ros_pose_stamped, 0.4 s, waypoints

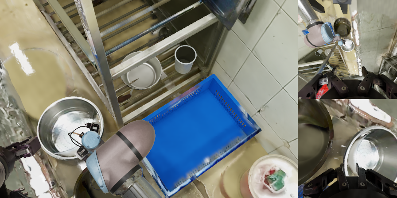R 559 202 139, 20 12 -97, 83 52 23, 48. L 381 284 984, 49 2 -87, -3 100 0, 87. Camera 142 26 1682, 34 -11 -93, -30 -95 0
right_pose: {position: {x: 0.5591, y: 0.2017, z: 0.1391}, orientation: {x: 0.482, y: 0.868, z: 0.099, w: 0.058}}
right_gripper: {position: 0.0477}
left_pose: {position: {x: 0.3811, y: 0.2840, z: 0.9836}, orientation: {x: -0.014, y: 0.967, z: 0.004, w: 0.255}}
left_gripper: {position: 0.0873}

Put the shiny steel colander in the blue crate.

right_pose: {position: {x: 0.5676, y: 0.2129, z: 0.0963}, orientation: {x: 0.482, y: 0.869, z: 0.099, w: 0.058}}
right_gripper: {position: 0.0424}
